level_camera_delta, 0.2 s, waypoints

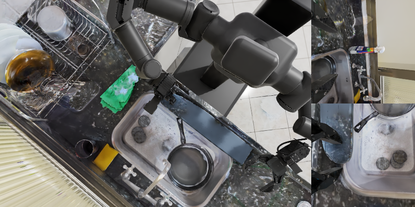R 48 1128 179, 7 100 -7, -79 10 61, 68. L 393 980 -210, -77 25 -59, -61 0 80, 108. Camera 1141, 0 99 13, 100 0 0

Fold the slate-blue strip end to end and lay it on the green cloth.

R505497497501501501483
